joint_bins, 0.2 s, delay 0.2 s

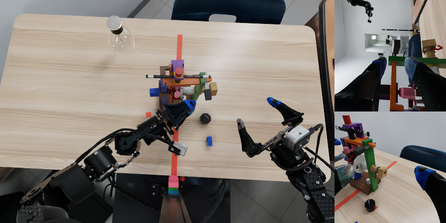R joints -26 52 -7 89 32 26 38, 277 -198 230, 81 59 0, 59 -81 -1, 92. L joints -12 -33 54 90 61 20 -9, 284 -42 216, 57 -82 3, 0 -4 -100, 28. Camera 143 19 762, 22 1 -98, 6 -100 0

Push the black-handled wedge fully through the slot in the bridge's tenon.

128 128 128 128 128 128 128 254 143 141 129 136 137 123 157 45
